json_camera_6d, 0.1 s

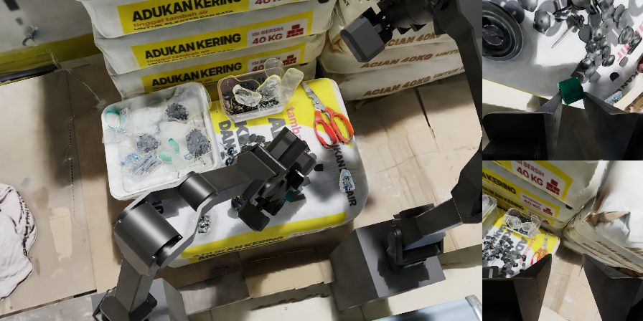R 232 -239 786, -13 -16 98, 78 -63 0, 39. L 97 74 1016, 36 24 90, 63 -77 -5, 23. Camera 1025, 0 -36 -93
{"right": {"position": [0.232, -0.239, 0.786], "rotation": [-0.613, -0.762, -0.210, 0.779, -0.627, 0.000], "gripper": 0.039}, "left": {"position": [0.097, 0.074, 1.016], "rotation": [-0.686, -0.587, 0.430, 0.631, -0.774, -0.050], "gripper": 0.023}}

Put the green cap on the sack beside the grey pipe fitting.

{"right": {"position": [0.232, -0.239, 0.786], "rotation": [-0.613, -0.762, -0.210, 0.779, -0.627, 0.000], "gripper": 0.040}, "left": {"position": [0.097, 0.079, 1.030], "rotation": [-0.688, -0.582, 0.433, 0.627, -0.778, -0.049], "gripper": 0.017}}
